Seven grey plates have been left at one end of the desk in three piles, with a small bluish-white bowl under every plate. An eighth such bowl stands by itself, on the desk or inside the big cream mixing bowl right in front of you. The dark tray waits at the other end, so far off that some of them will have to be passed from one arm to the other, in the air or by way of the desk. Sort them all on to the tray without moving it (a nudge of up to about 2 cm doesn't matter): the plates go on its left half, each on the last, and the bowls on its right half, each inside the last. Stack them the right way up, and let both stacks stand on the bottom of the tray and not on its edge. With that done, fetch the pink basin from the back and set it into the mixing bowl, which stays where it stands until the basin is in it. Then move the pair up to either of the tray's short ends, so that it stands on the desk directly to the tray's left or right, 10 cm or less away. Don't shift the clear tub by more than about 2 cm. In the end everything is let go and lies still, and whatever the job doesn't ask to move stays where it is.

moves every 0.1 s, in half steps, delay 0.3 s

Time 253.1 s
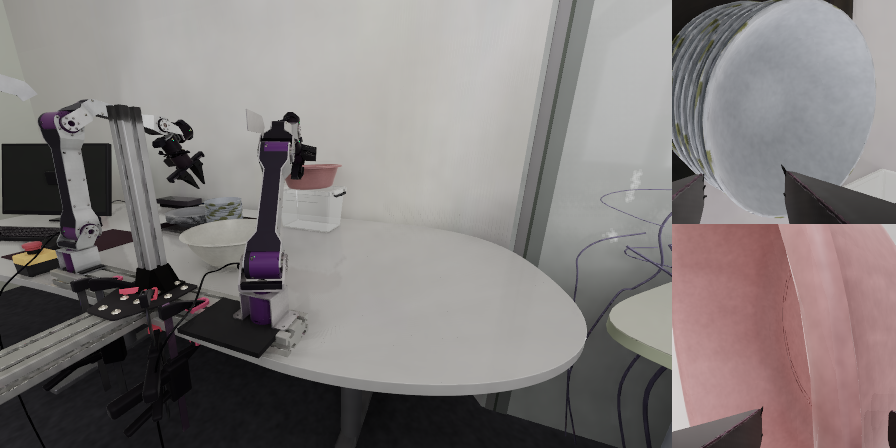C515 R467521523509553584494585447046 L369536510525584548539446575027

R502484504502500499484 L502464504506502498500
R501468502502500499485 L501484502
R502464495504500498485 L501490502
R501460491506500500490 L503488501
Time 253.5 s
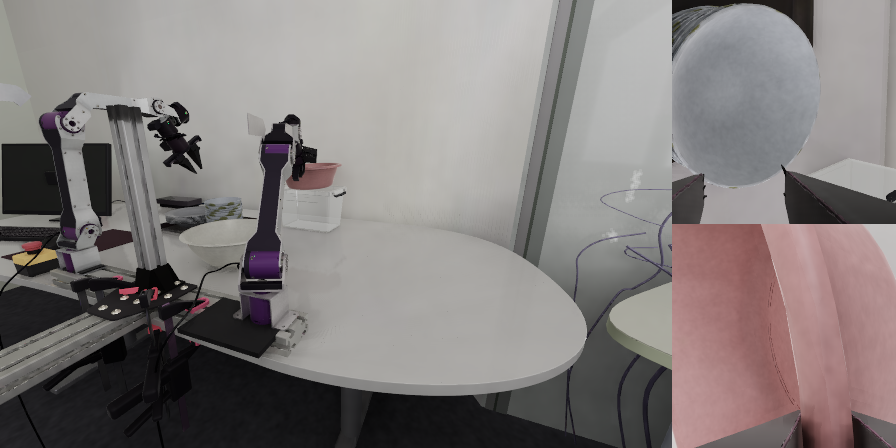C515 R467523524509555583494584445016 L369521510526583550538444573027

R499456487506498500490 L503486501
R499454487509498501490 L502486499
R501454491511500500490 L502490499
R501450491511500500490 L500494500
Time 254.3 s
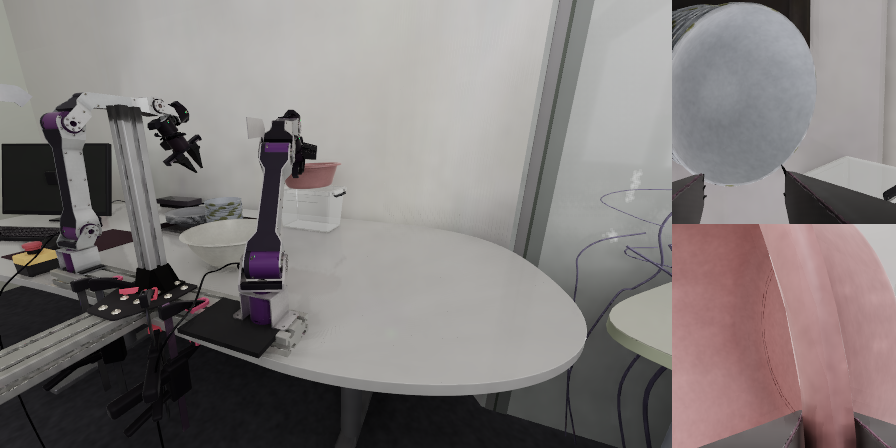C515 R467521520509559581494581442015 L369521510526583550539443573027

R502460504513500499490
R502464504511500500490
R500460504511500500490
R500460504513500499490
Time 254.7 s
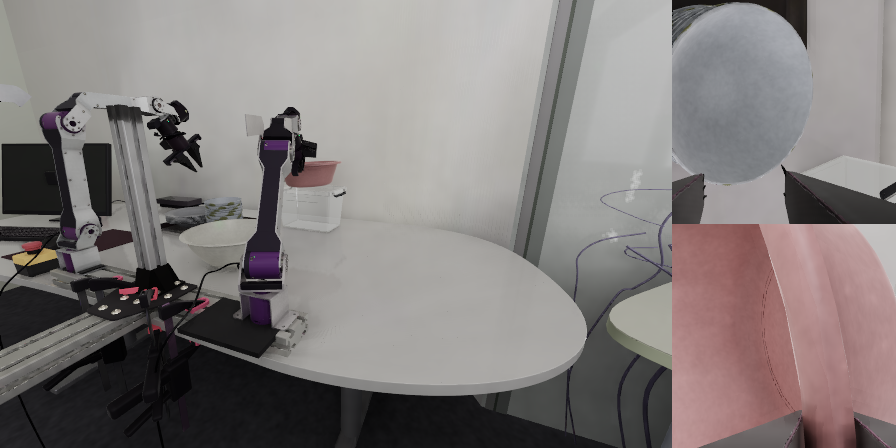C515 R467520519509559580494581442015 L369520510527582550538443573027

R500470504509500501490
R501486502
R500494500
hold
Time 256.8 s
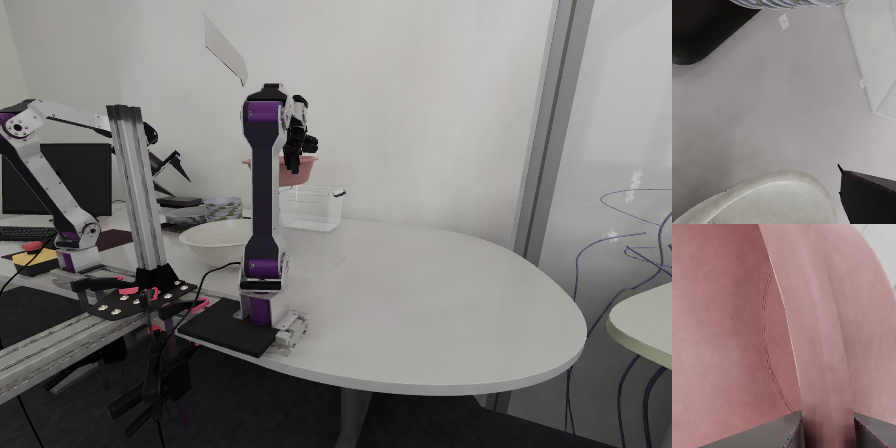C515 R458515487470557577520582447015 L368535479558574533565433536068

R486530430496476502490 L493540436498526494500
R485530428496476502490 L494540435498526494500
R484532426494474502490 L496540434498528494500
R485534428494474502490 L499540435497528493500
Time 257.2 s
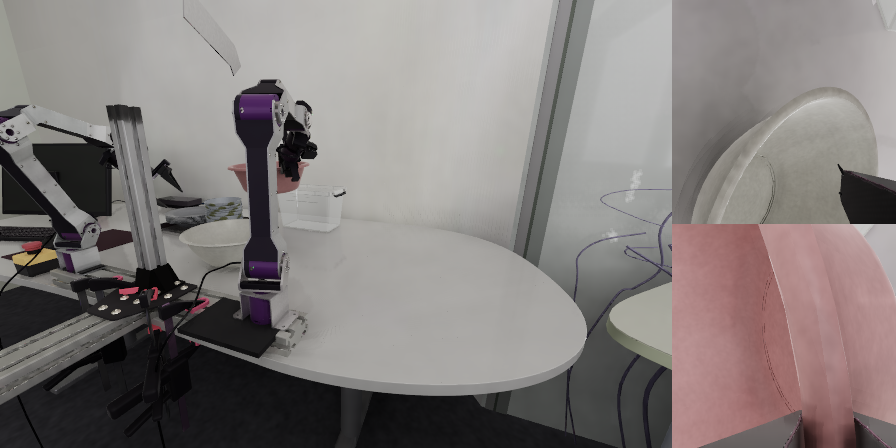C515 R455520474457557570529582451015 L367542467567571521568430520068

R485534428494476502490 L507538439495526493500
R483536429493476503490 L513538438496524495500
R482536427493476503490 L512522460497514497500
R483538429493476503490 L505510481497506499500
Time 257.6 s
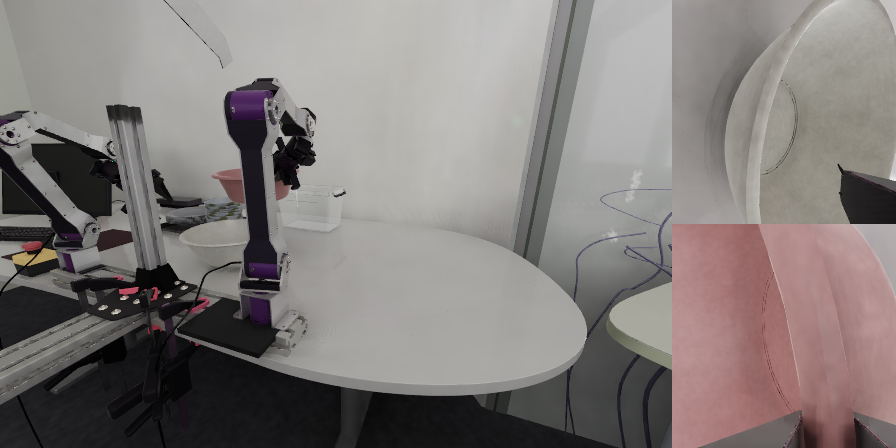C515 R452524463446557562537582456015 L367548456573568509568427506068

R483542429493476503490 L502502495
R482544432493476503490
R483550433491478504490
R483552438491480504490
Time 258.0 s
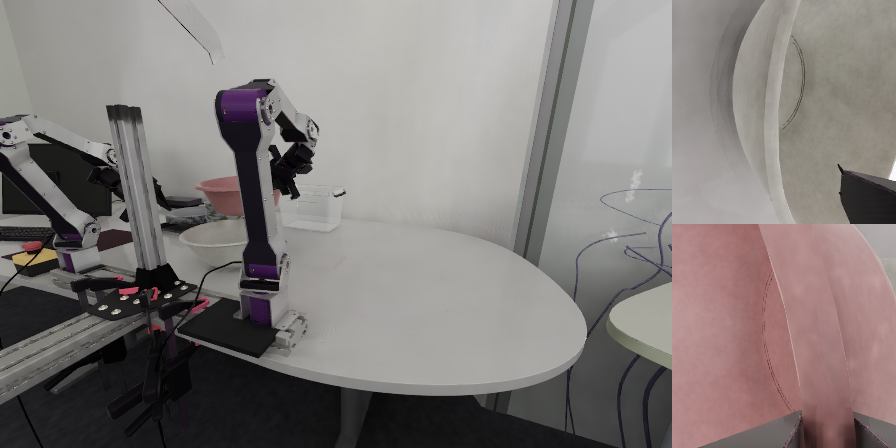C515 R448530449436558551546581464015 L368553448575566501566425500068

R485562450492486506490
R488566462492490506490
R492548475492494506490
R494536485492496506490
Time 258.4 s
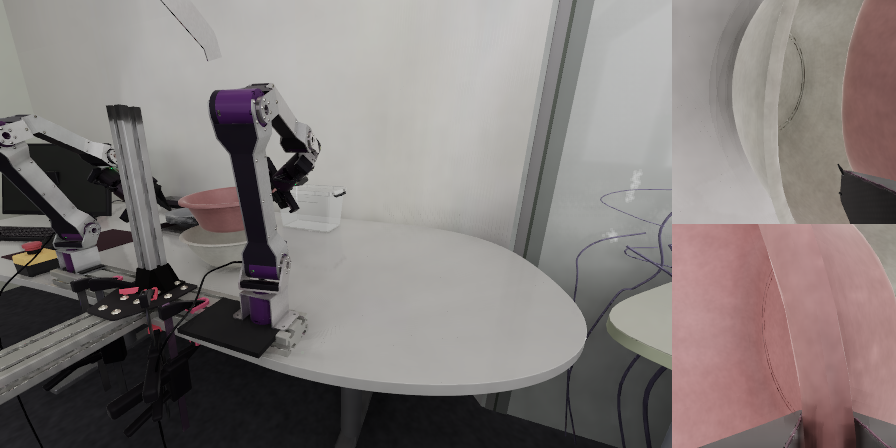C515 R446539438431560540552580471015 L368553448575566501566425500068

R496532491494498507490
R496534491494500507490
R495536489492500506490
R494532492492498506490
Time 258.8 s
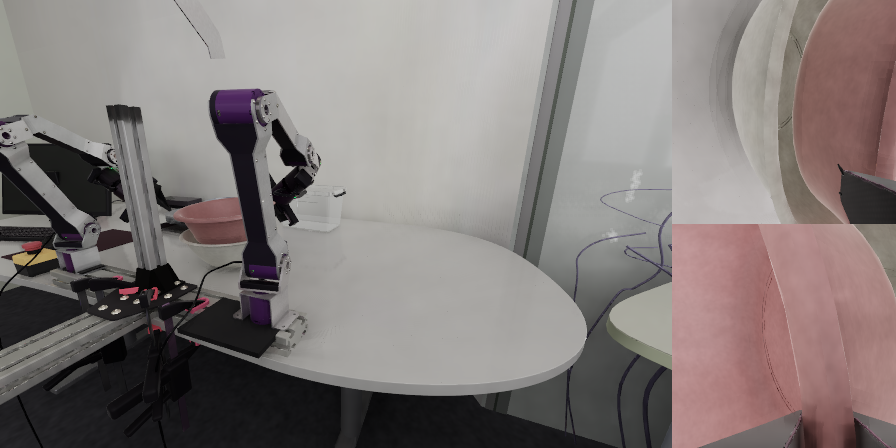C515 R445547435429560538553580472015 L368553448575566500566425500068

R494530492492498506490
R494522492493498505490
R494520490493498505490
R494522492493498505490
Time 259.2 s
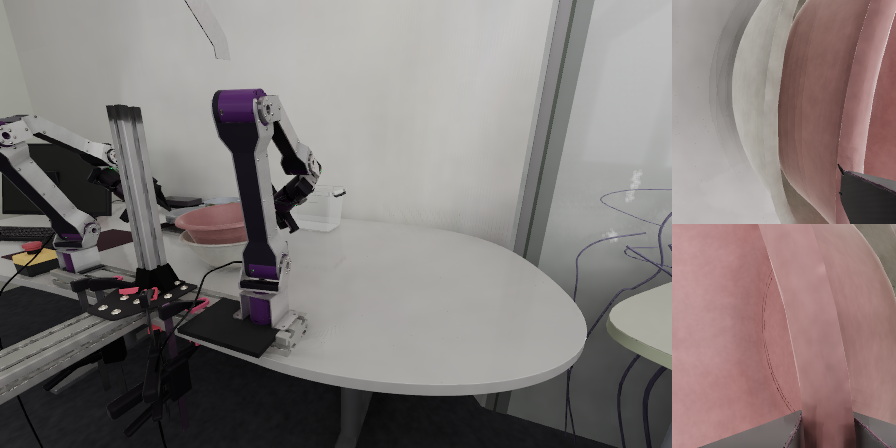C515 R445552435429560538553580471015 L368553448575566500566425500068

R494522492493500505490
R495522489493500505490
R495522489493498505490
R494520490493498505490
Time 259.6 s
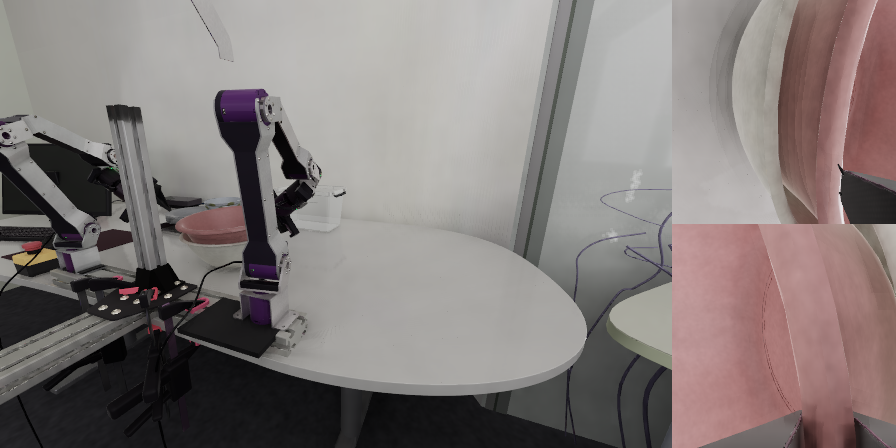C515 R445554435429560537553580472015 L368553448575566500566425500068

R496516491493498505514
R495512487492500506509
R495512487491500504506
R497514488490500502500
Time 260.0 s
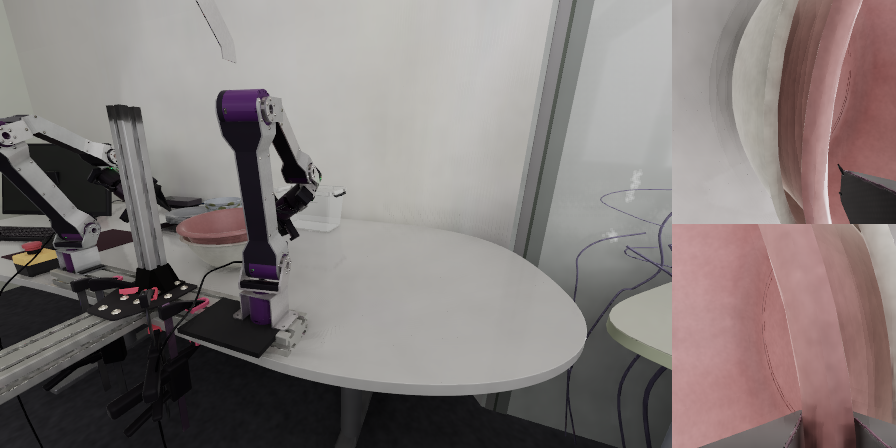C515 R445556435429559538553581473016 L368553448575566500566425500068

R496516486488500503500
R497514488491500504500
R499510492494500502500
R500506496
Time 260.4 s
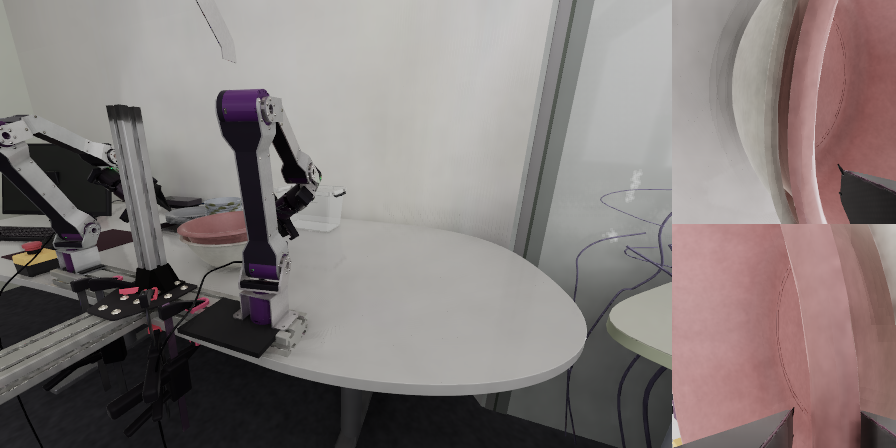C515 R445556435428558538552581474024 L368553448575566500566425500068

hold
hold
hold
hold
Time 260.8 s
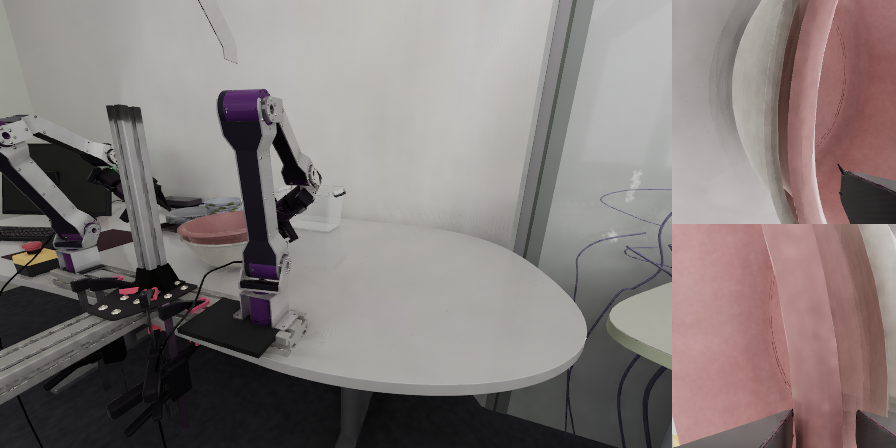C515 R444557434428559536551581471024 L368553448575566500566425500068

R512496493 L516500502
R524492485 L529502503
R535488485497502493510 L538504503
R537488484496502486510 L538506502
R525486498499502483539 L538510502
R511484511499502483535 L538514502
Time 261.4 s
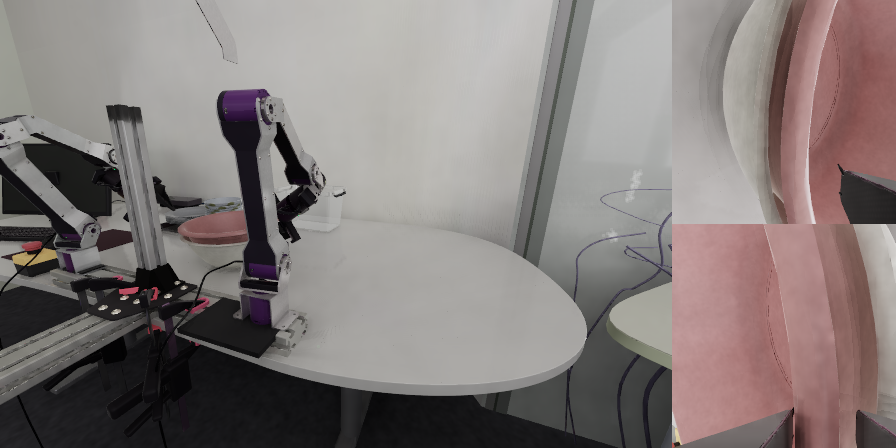C515 R447557432427559535551581470026 L372553448575566500566425502068

R497490514502500488521 L535518500
R489498509 L535520500
R479514511 L532524499
R471526514 L530526500
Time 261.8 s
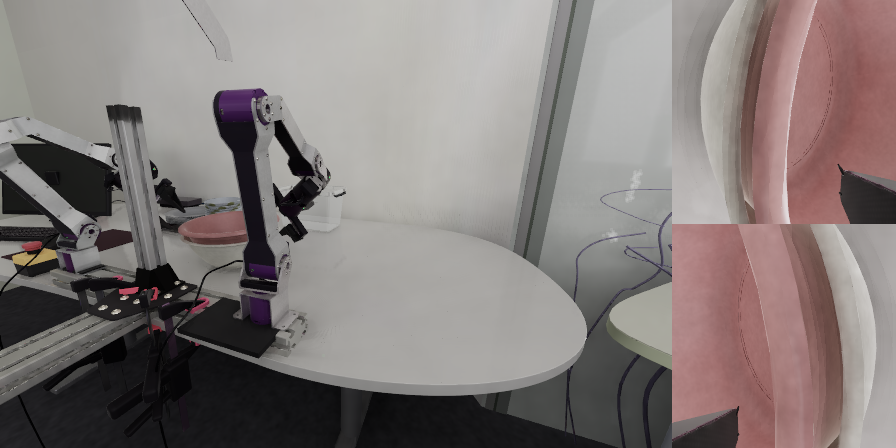C515 R451555431434567534558575467065 L379555449575566500566425501068

R467530514 L528528499
R469532513 L529530501
R474526511500496500494 L523526499499500503494
R481520506500496500494 L517520499499500503494
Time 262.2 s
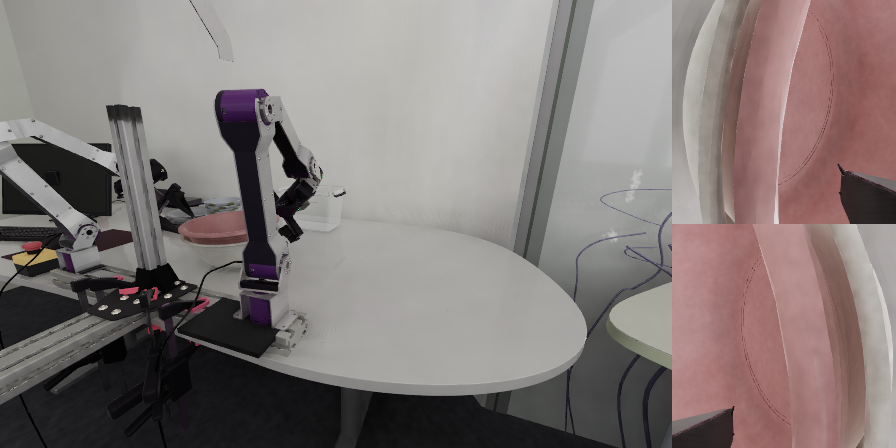C515 R448557434435567535558574468067 L386558449575566500566425500068

R488512503499498498487 L509510501501500502487
R494504502499500498487 L503504503502500499487
R496500502502500499487 L500502504502500499487
R499500503502500499487 L500502504500500500487
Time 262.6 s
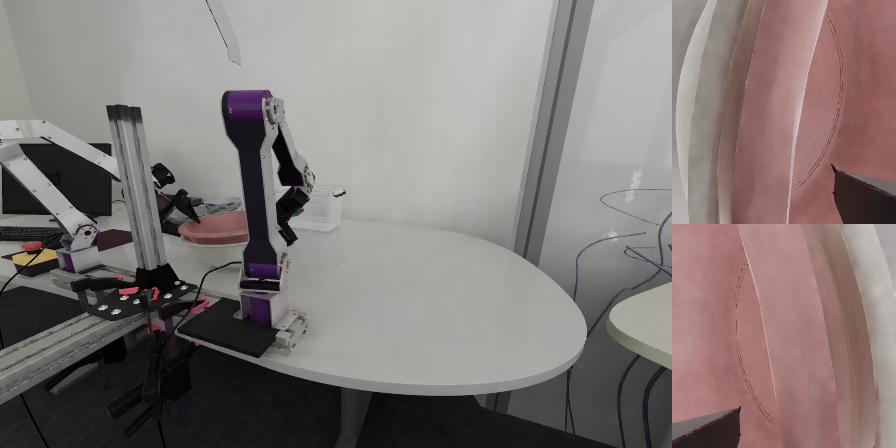C515 R444562436434567534559574468060 L390562448575567499567425500061

R497498503502498499487 L500500504500498500487
R497496503502498499487 L500500504502498499487
R497496503502498499487 L500498504502500499487
R494494502503498501487 L502498504502500499487
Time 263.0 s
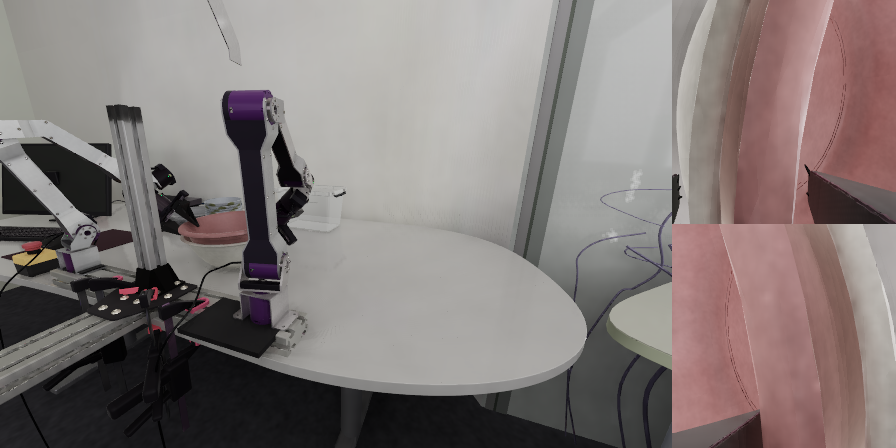C515 R444563435435568534559574467043 L390563448575567499567425500044

R494494502503498503487 L502498504502500499487
R494494502503498503494 L502496504502500499487
R494494502503498503494 L502496504502500499494
R494494502503498503494 L501496502502500499494
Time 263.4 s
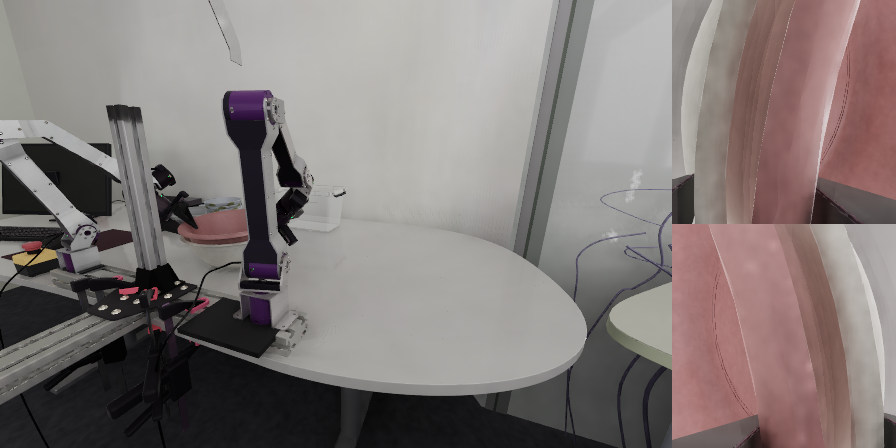C515 R444563435436569533560572466033 L390564448574567499567426501032

R496484502503498501504 L501486502502500499494
R496474500 L503478501500500500504
R496456502 L503460501
R497444503 L503446503
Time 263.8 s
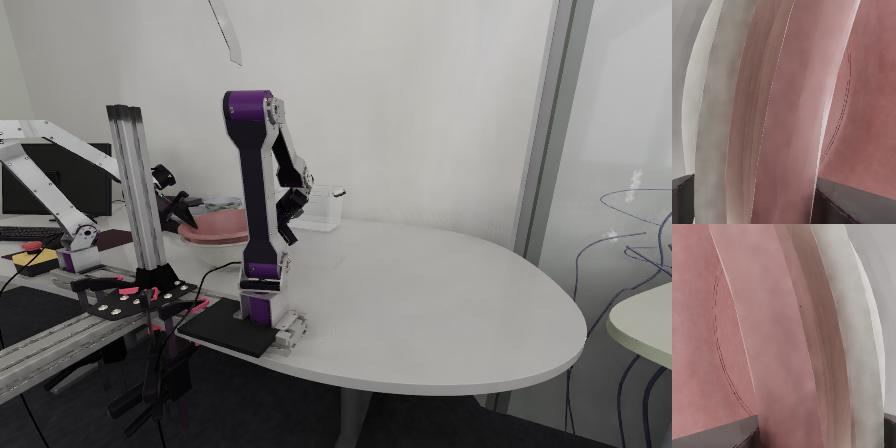C515 R444563436436569534560573466034 L390564448574567499567426500032

R497456503 L503460503
R497474503 L503478503
R496488502 L502492499
R497492499 L502494499
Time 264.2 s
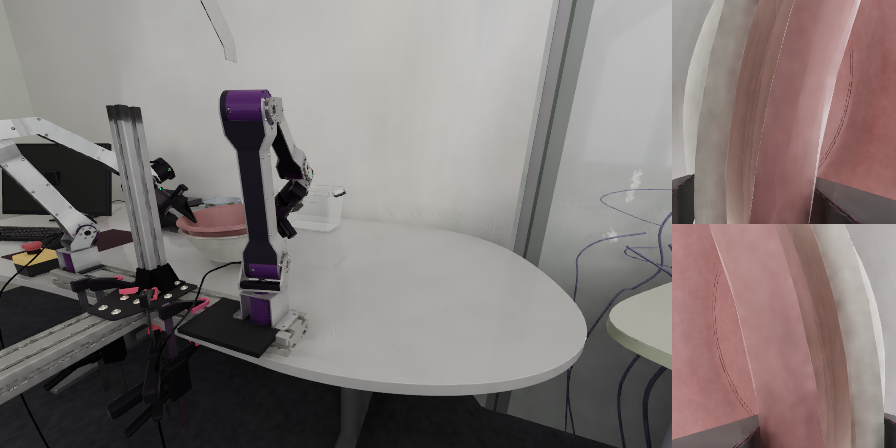C515 R444558435435569533560572466034 L389558448573568499568427501032

R497492499 L502494499
R497490499 L504494498
R498492501 L502496499
R498494501 L502496499
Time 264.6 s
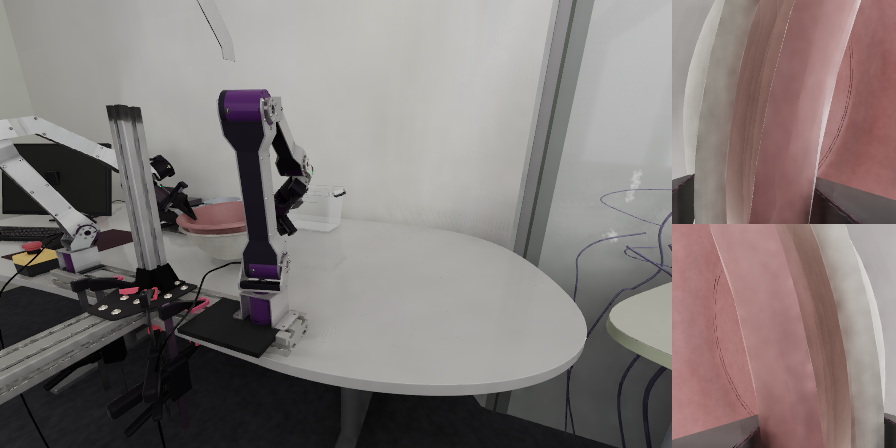C515 R444556436436569534560573466034 L389557449573568499568427501032

R498496501
R498496501
hold
hold
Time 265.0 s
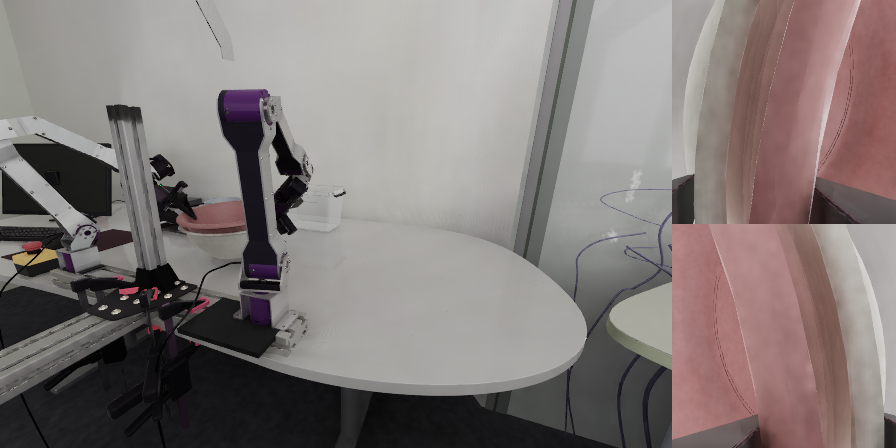C515 R444556436436569534560573466034 L389556449574568500568426500032

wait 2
R508492525 L514492522
R519484546 L524484546
R529484564 L533484562
R530490566 L533490564
R532496567 L535494563
R532500567 L535498563
R532502567 L536500565
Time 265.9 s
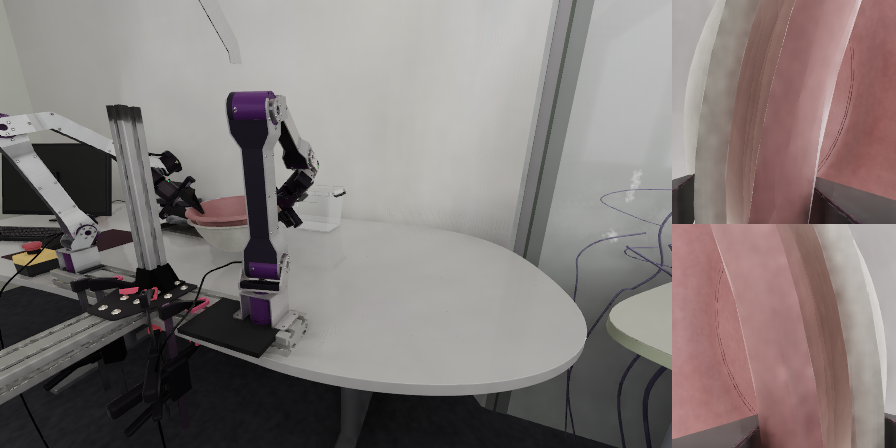C515 R448552444436568534560573468034 L393553457574567500567426500031

R532504565 L535502563
R532506565 L535502563
R532506565 L535504563
R532508565 L535506563
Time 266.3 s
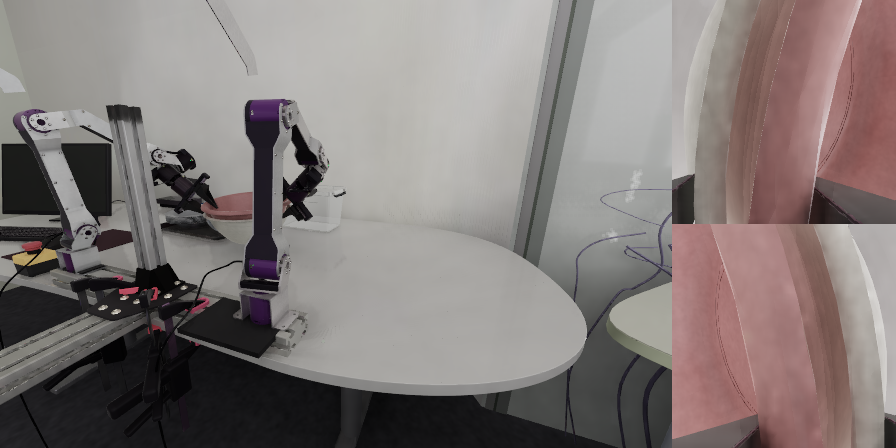C515 R453551455435568534560573468034 L398552468574567501567426500031

R531510563 L535508561
R530516561 L534514560
R526520556 L531518554
R517520536 L522516536
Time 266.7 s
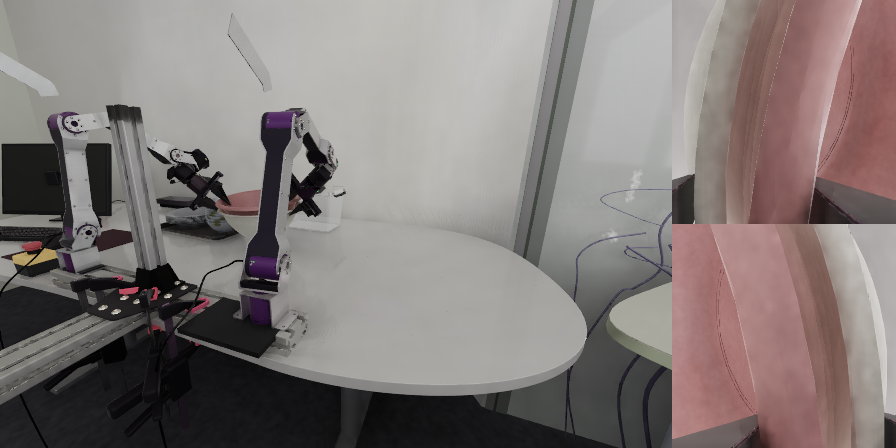C515 R459551467435568535560573468034 L404552481574567501567426500031

R510528520 L514526518
R506534510 L510532509
R506536508 L509534507
R503532507 L509530505
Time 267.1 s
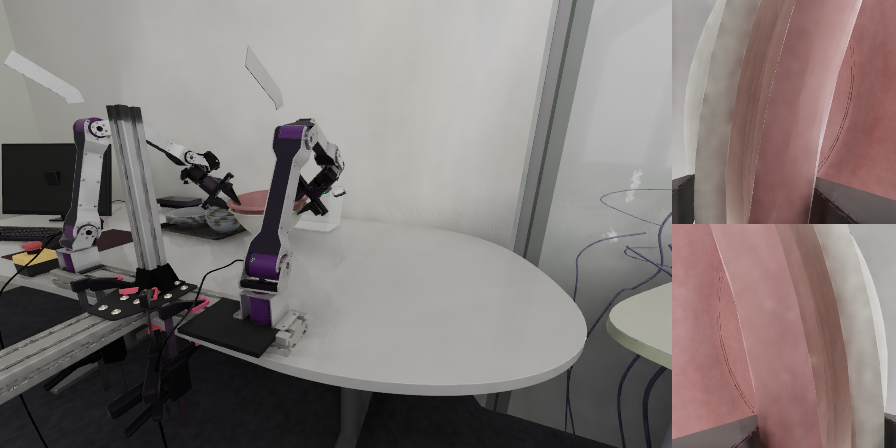C515 R464553478435568535560573468034 L410554492574567501567426500031

R502526504 L507524501
R500522500 L504520498
R499522498 L503520497
R498524496 L504520494
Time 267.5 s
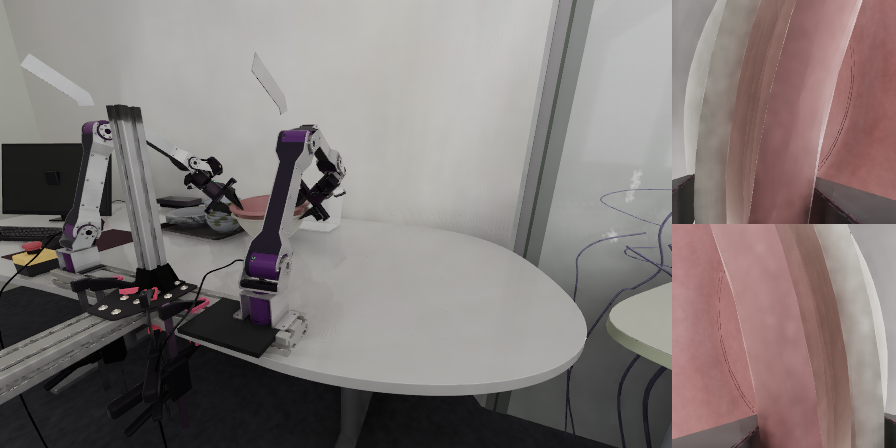C515 R465558480435568534560573468034 L411559494574567500567426501031

R498524496 L504522494
R500520496 L504516494
R500514496496500502516 L504510494499502498516
R500508496498500501516 L504506494499502498516
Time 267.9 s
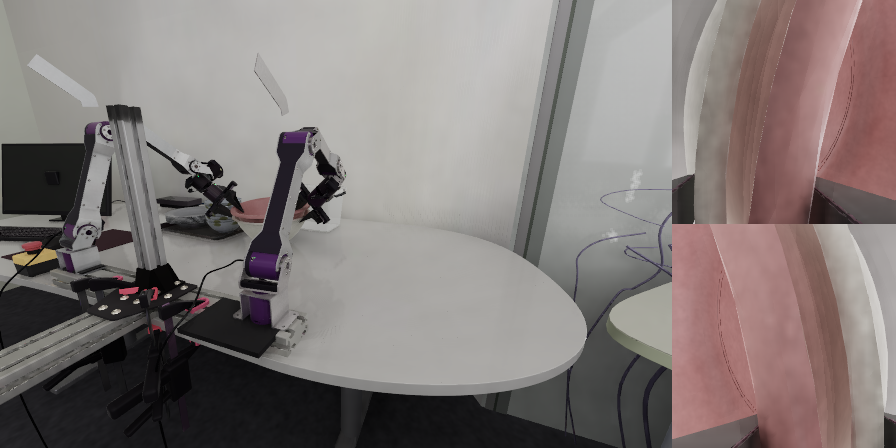C515 R465561481435568535560573468034 L411562494574567500567426500031

R505516496494502496509 L503504492498502501510
R510524494492504492500 L498510494
R512526493491504493500 L500510494
R510524494493504494500 L498510494
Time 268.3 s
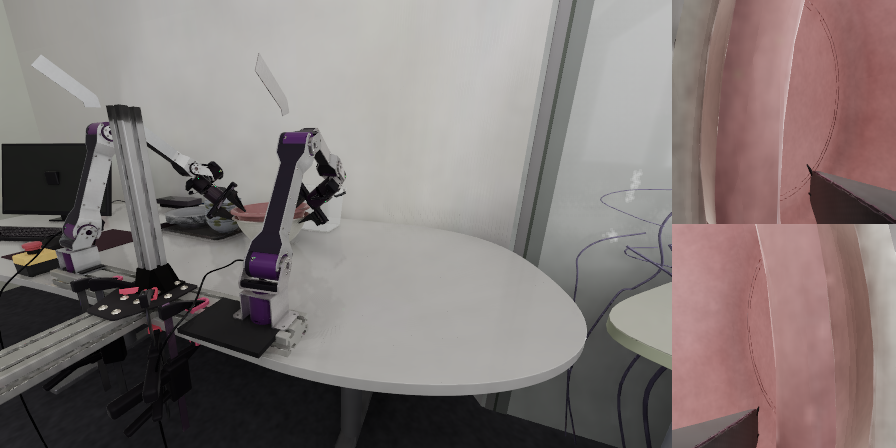C515 R463559481432564535557577471049 L411562494576565500565424500045

R509516496494504496500 L495508498
R507510497 L496508500
R506506500 L496506500
R504506500 L496506502
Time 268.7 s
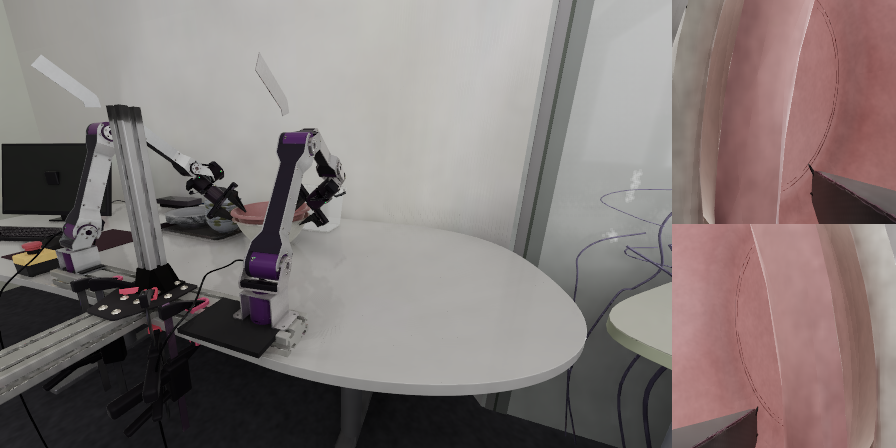C515 R464561481433566534559575470049 L412562493575566499566425500047

R504504500 L498504501
R504502498
R504502498
hold
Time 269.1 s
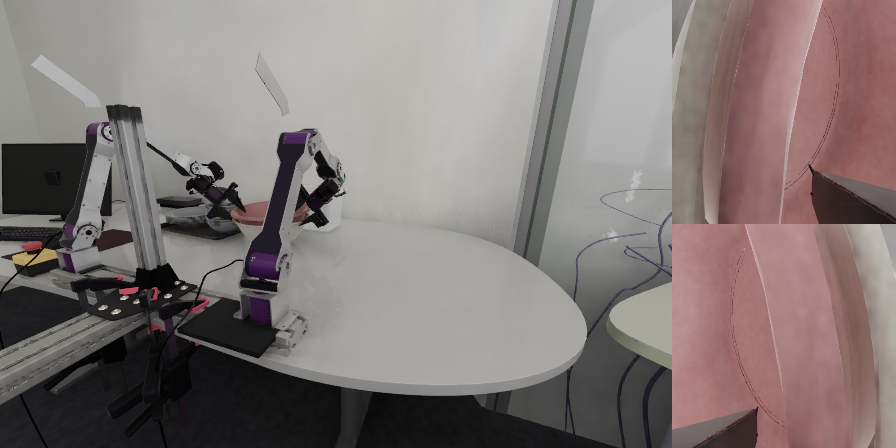C515 R464561480434567534559575469049 L412562493575566499566425500047

R509494496 L489492500
R516486491 L480484500
R530472483 L465470500
R539460479 L457460501
R542452476 L454452498
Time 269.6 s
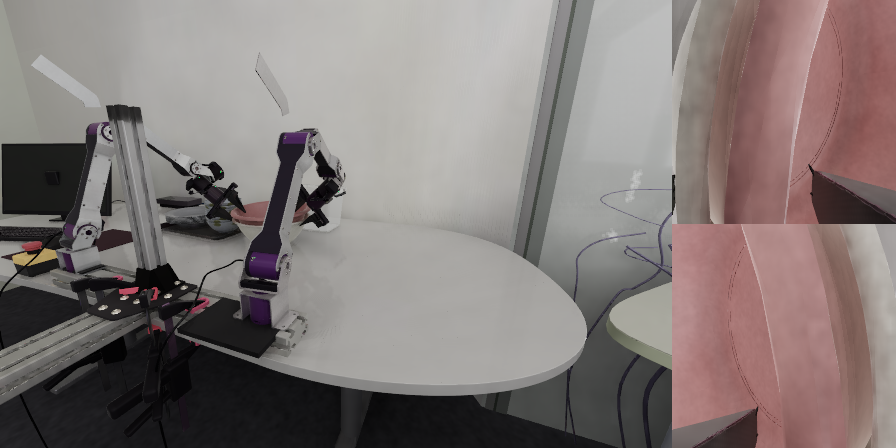C515 R464562480434567534559574468049 L411563493574567499567426500047

R537448476 L454448493
R529446471 L459444489
R524446468 L460444487
R519446464 L462446481
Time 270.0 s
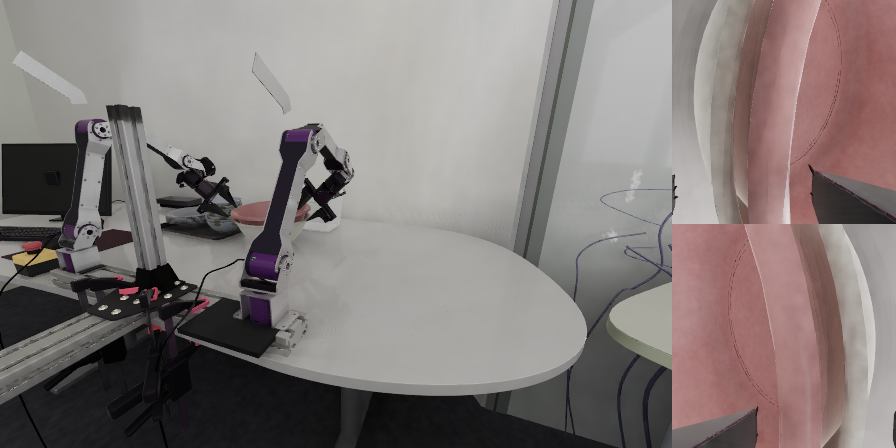C515 R471556476435568533560573467049 L403557492574568498568426501047

R515446463 L463446479
R510464476 L477464488
R504480490 L492480497
R501492497 L500492500
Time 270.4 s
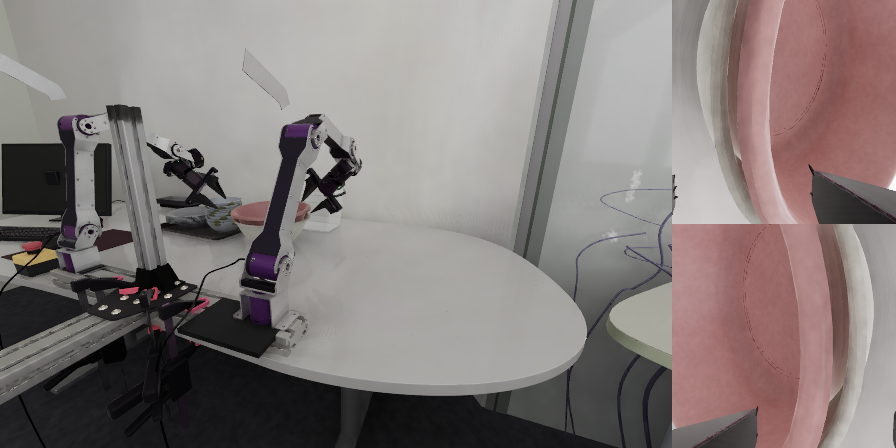C515 R475547469435568533560573467049 L395548488574568498568426501047

hold
hold
hold
hold
